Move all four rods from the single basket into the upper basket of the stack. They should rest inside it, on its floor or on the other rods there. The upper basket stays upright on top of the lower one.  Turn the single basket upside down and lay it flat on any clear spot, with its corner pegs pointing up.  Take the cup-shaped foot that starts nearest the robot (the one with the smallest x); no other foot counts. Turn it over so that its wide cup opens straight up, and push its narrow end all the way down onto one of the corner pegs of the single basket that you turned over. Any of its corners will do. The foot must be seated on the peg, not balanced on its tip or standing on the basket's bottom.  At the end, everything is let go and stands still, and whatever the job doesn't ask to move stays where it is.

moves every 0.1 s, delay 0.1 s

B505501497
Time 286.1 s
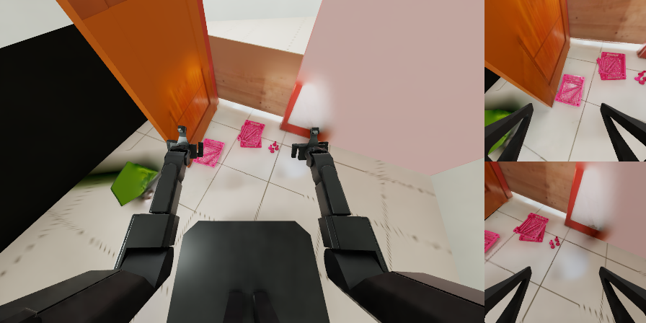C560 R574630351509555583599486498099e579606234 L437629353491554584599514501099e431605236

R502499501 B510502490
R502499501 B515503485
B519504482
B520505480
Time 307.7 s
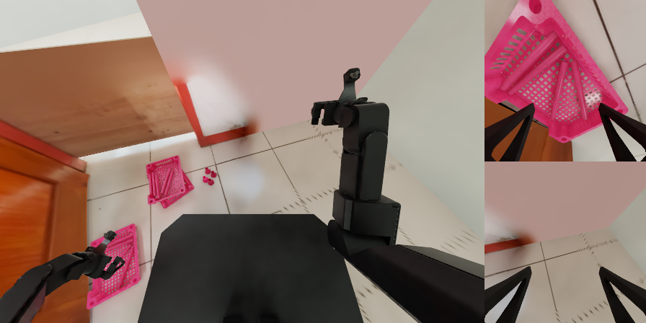C560 R577579348510555583599486498099e586601247 L368676231500600500596500473095e392571187

L501503500
hold
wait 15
L499505497
L499509494
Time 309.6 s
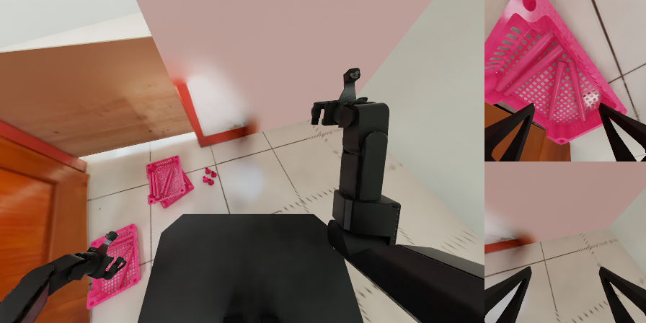C560 R577579348510555583599486498099e586601247 L368677232500600500596500473095e392571187

L499512490499499499500
L499513490499498499500
L498517492
L499520493
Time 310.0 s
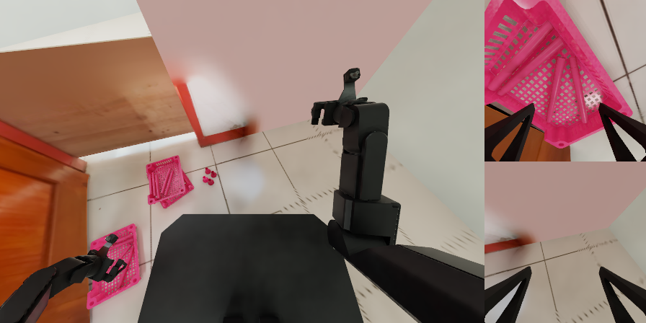C560 R577579348510555583599486498099e586601247 L367680229500600501596500473095e393573189

L501519494
L500516495
L500514496
L499512498
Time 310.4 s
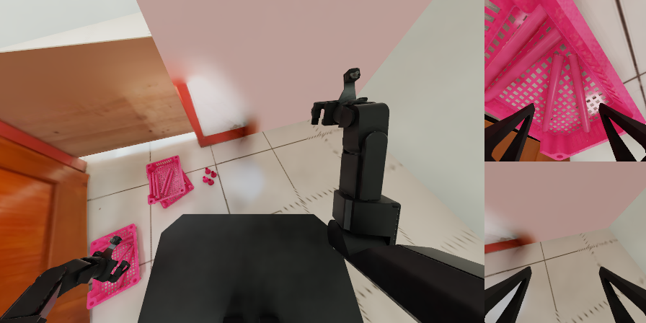C560 R577579348510555583599486498099e586601247 L367686228500600500597500474095e393575192

L500508498
L500508497
L499509497
L500511498
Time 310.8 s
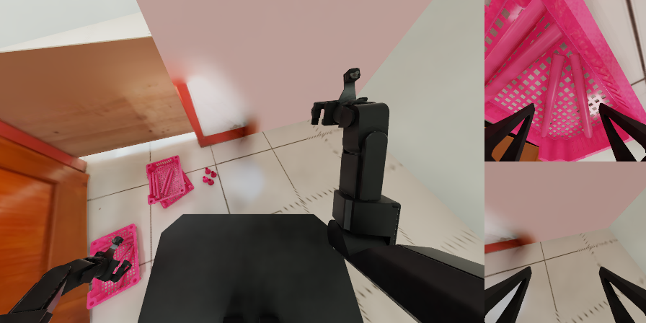C560 R577579348510555583599486498099e586601247 L367688227500600500597500474095e393576195

L500509498
L500507497
L499506497
L499504498500499500495
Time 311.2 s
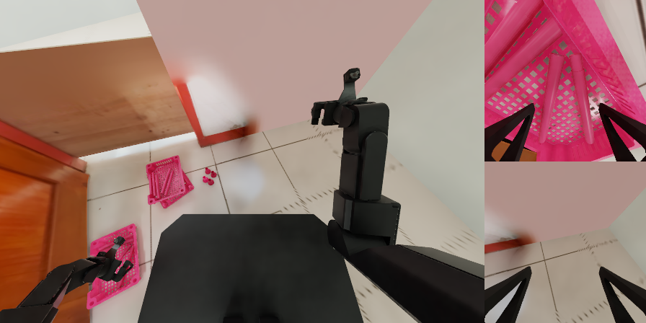C560 R577579348510555583599486498099e586601247 L367690227501600500597500474095e393577196

L500503499500499500495
L500502499500499500490
L500502499500500500490
L500502499500500500490
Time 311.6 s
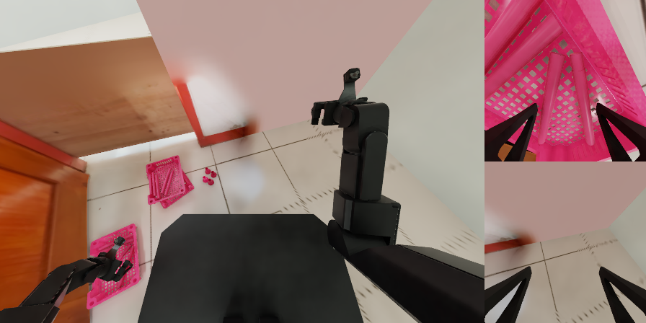C560 R577579348510555583599486498099e586601247 L367691227500600500597500474080e393578197

L500502499500500500490
L500502499499500500490
L500502499499500500490
L500502500500500500490
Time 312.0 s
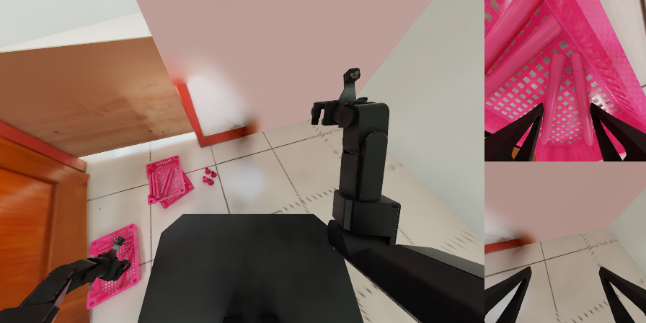C560 R577579348510555583599486498099e586601247 L367691227500600500597500474066e393578197

L500502500500500500490
L500502500500500500490
L500502500500500500490
L500502500500500500490
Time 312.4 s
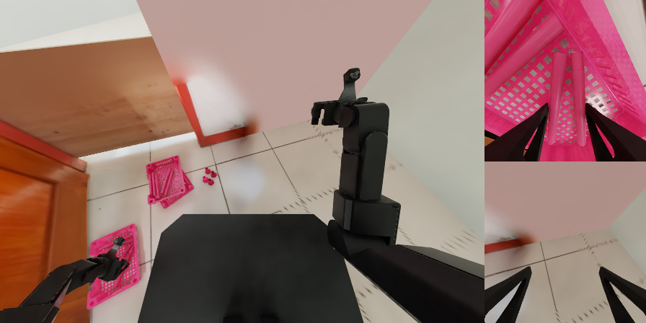C560 R577579348510555583599486498099e586601247 L367691227500600500597500475049e393578197

L500502500500500500490
L500502500500500500490
L501502500500500500490
L501502501500500500490
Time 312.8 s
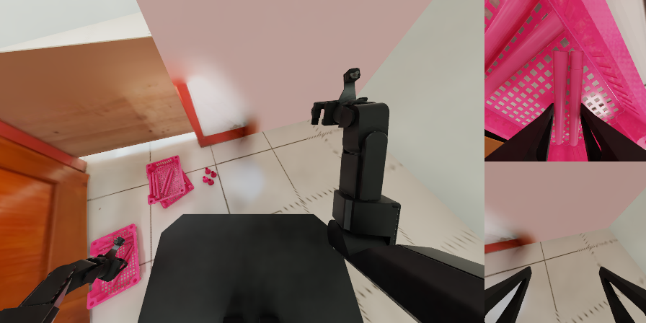C560 R577579348510555583599486498099e585601247 L367691227500600500597500475034e393578197

L501502501500500500490
L501502501500500500490
L501502501500500500495
L501502501500500500495
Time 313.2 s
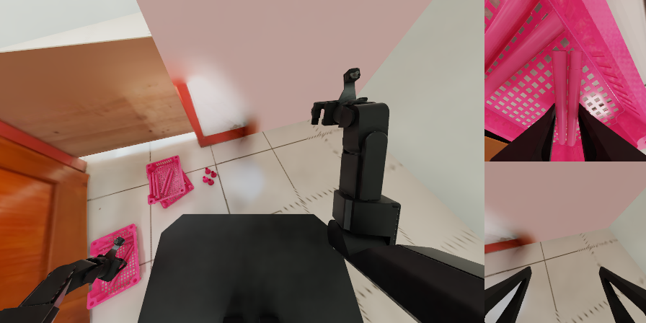C560 R577579348510555583599486498099e586601247 L367691227500600500597500475031e393577197

L501502501500500500495
L501502501500500500505
L501502501
hold
hold
L501502501
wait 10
L501502500
hold
hold
hold
hold
hold
hold
hold
hold
L501479500
L501455500
L500441507503501500500
